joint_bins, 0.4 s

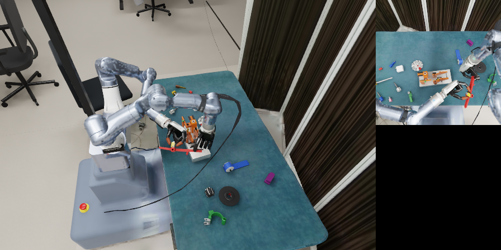R joints 108 -71 -46 -38 -159 79 117, 368 -224 256, -82 -36 -43, 21 52 -83, 15, tips -19 100 102, -38 115 130, -34 78 77, -48 82 64, -65 80 58. L joints -60 -109 -27 -106 49 54 -11, 276 -178 277, -39 -91 16, 91 -40 -4, 29, tips -5 98 116, 12 119 146, 13 82 71, 32 78 72, 49 80 66. Camera 225 -829 1142, 12 65 -75, 98 -19 -1

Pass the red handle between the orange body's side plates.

128 128 128 126 128 127 128 0 128 128 128 128 128 128 128 128 128 128 128 128 128 128 128 129 129 129 128 129 128 127 87 128 128 128 128 128 128 128 128 128 128 128 128 128 128 128
